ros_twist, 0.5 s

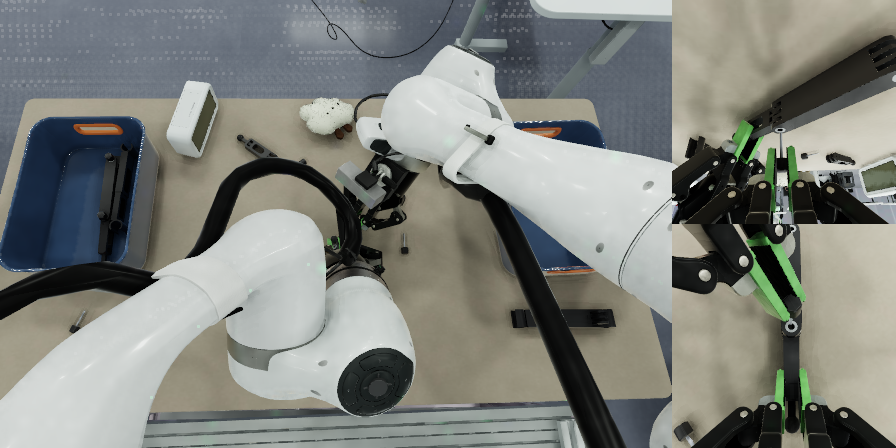R 537 -56 20, -47 46 -75, 70 71 -1, 14. L 486 -20 75, 57 5 -82, -7 100 1, 12. Camera 300 3 717, 33 -4 -94, -2 -100 3

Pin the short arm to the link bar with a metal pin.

right_twist: {linear: {x: 0.001, y: 0.001, z: -0.001}, angular: {x: 0.01, y: 0.00, z: 0.00}}
right_gripper: {position: 0.000}
left_twist: {linear: {x: 0.000, y: 0.000, z: -0.021}, angular: {x: 0.00, y: 0.00, z: 0.00}}
left_gripper: {position: 0.000}
